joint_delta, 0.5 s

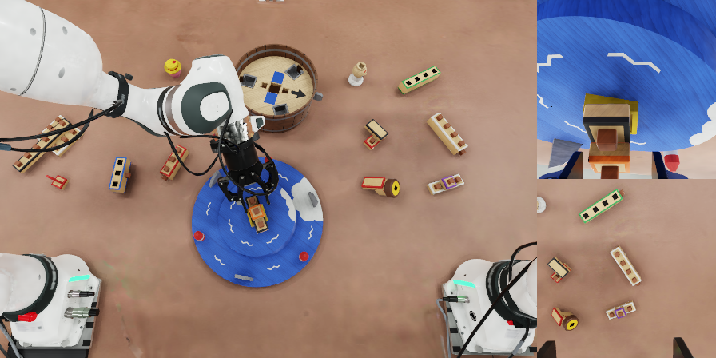R joints -2 -2 0 -88 3 77 0, 495 -527 495, -15 3 -99, -3 -100 -3, 88. L joints -18 30 -36 -121 -32 126 -48, 191 36 97, -67 -26 -70, 35 -94 1, 55. Camera 0 1 849, 32 1 -95, 1 -100 0

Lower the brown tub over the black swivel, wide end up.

L502480502496500479495501
